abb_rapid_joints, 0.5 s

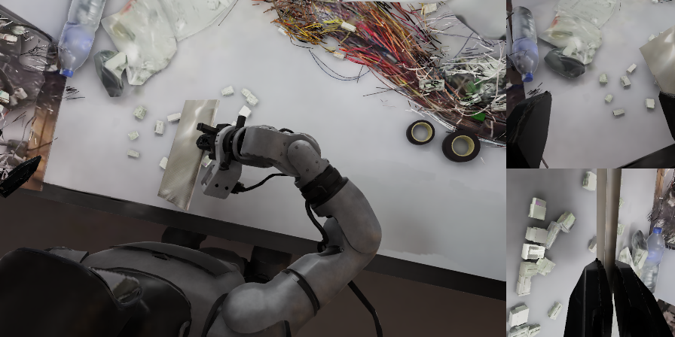R joints -51 -43 40 -9 -19 -36 54, 228 26 116, -1 75 -66, 8 66 75, 6. L joints 39 64 106 -37 -61 86 -57, 161 286 246, 77 -27 -58, -33 -94 0, 80. Camera 188 -175 713, 2 16 -99, 18 -97 -16
T_ROB_R: MoveAbsJ [-51.4,-42.8,40.1,-8.9,-18.5,-35.8,54.3], vmax, fine, tool0;
T_ROB_R: g_MoveTo 5.9;
T_ROB_L: MoveAbsJ [39.0,64.3,105.7,-37.1,-61.2,85.7,-57.4], vmax, fine, tool0;
T_ROB_L: g_MoveTo 79.8;

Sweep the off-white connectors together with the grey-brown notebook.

T_ROB_R: MoveAbsJ [-52.7,-42.7,40.2,-9.2,-18.2,-35.7,54.6], vmax, fine, tool0;
T_ROB_R: g_MoveTo 0.0;
